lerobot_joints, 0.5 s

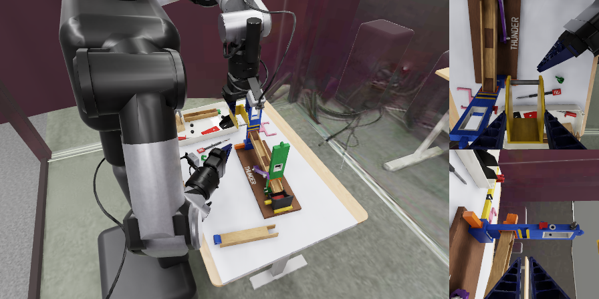R joints -1 -33 67 -84 136 42 -29, 250 -1 143, 70 70 -8, 7 5 100, 12. L joints -101 36 -80 -107 92 82 86, 286 -2 292, 1 -1 -100, -100 3 -1, 42. Camera -19 -605 821, 26 64 -72, 92 -38 0
{"right_j1.pos": -0.7, "right_j2.pos": -33.1, "right_j3.pos": 66.8, "right_j4.pos": -84.1, "right_j5.pos": 135.8, "right_j6.pos": 42.4, "right_j7.pos": -29.0, "right_grip.pos": 12, "left_j1.pos": -100.9, "left_j2.pos": 35.7, "left_j3.pos": -80.1, "left_j4.pos": -106.9, "left_j5.pos": 91.8, "left_j6.pos": 81.7, "left_j7.pos": 86.1, "left_grip.pos": 41}

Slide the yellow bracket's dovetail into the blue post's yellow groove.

{"right_j1.pos": -0.7, "right_j2.pos": -33.1, "right_j3.pos": 66.8, "right_j4.pos": -84.1, "right_j5.pos": 135.8, "right_j6.pos": 42.4, "right_j7.pos": -29.0, "right_grip.pos": 11, "left_j1.pos": -95.5, "left_j2.pos": 34.6, "left_j3.pos": -85.2, "left_j4.pos": -103.8, "left_j5.pos": 85.5, "left_j6.pos": 77.1, "left_j7.pos": 91.5, "left_grip.pos": 0}
